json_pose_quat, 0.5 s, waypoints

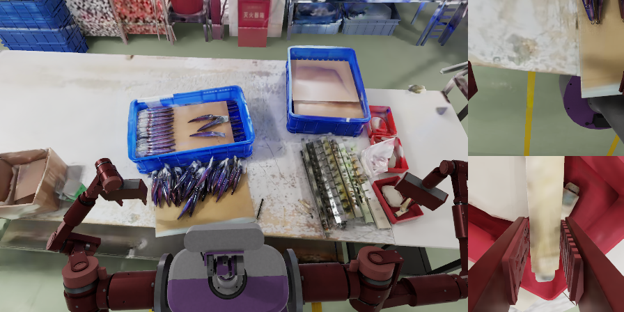R 361 -769 72, 0 -1 -100, -67 -74 0, 19. L 384 398 146, 2 -1 -100, 0 -100 1, 92. Camera -144 -26 1221, 57 0 -82, -3 -100 -2
{"right": {"position": [0.361, -0.769, 0.072], "rotation": [0.002, 0.933, -0.360, 0.002], "gripper": 0.019}, "left": {"position": [0.384, 0.398, 0.146], "rotation": [0.006, 1.000, 0.001, 0.009], "gripper": 0.092}}

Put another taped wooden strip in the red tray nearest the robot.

{"right": {"position": [0.361, -0.767, 0.045], "rotation": [0.003, 0.932, -0.363, -0.002], "gripper": 0.000}, "left": {"rotation": [0.006, 1.000, 0.000, 0.009]}}
